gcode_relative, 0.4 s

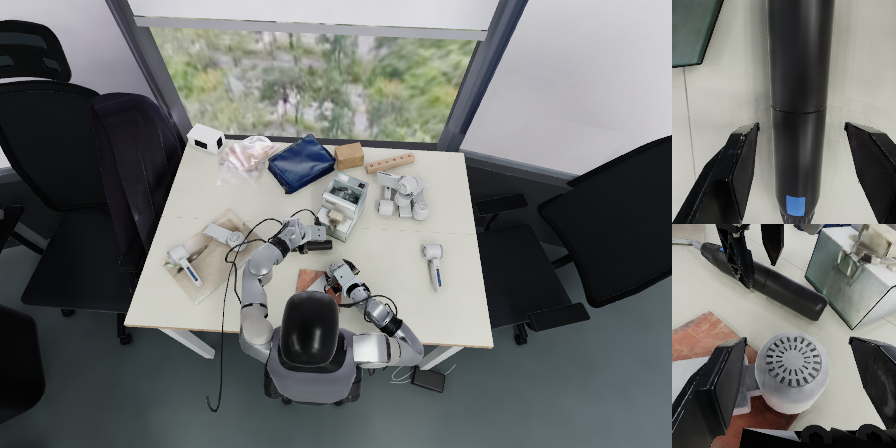R 282 -42 80, 77 51 -40, 60 -78 18, 66. L 378 70 36, 14 -14 -98, -98 -13 -12, 52. Camera -177 -44 1176, 49 1 -87, 6 -100 2

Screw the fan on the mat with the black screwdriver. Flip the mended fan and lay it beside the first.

T1 G91 G1 X3.2 Y3.5 Z-17.4 A0.3 B0.2 C-0.2 S66.4
T2 G91 G1 X1.8 Y-1.5 Z-10.2 A0.0 B0.0 C0.0 S52.1
